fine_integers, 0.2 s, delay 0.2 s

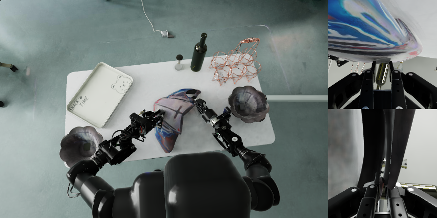R 480 -147 66, 86 47 -20, 19 6 98, 10. L 400 51 98, 61 -66 -43, 62 74 -25, 26. Camera 74 49 1166, 31 -1 -95, -8 -100 -1
47958,-14680,6585,10710,17347,14508,1000,39980,5124,9795,5569,20112,-6916,2647

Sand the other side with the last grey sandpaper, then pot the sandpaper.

47487,-14781,5616,10834,17592,14353,0,40692,6249,9231,5006,20037,-6914,0
